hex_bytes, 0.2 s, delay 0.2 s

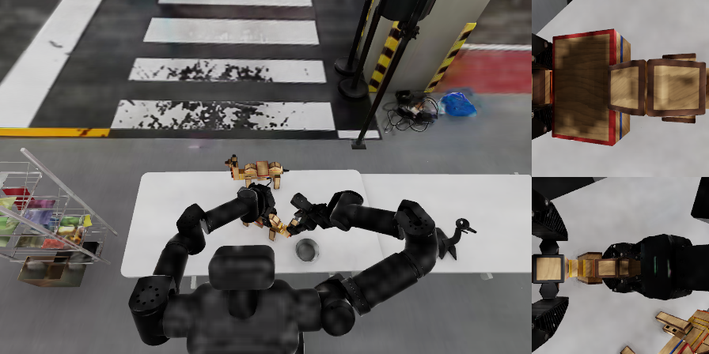R 139 1172 499, -44 87 24, 50 1 87, 64. L 48 1277 551, 23 97 -12, 49 -1 87, 31. Camera 1429, 1 85 53, 100 -2 0

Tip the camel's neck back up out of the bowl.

84B7F881680080080061D800800800800800800B5A
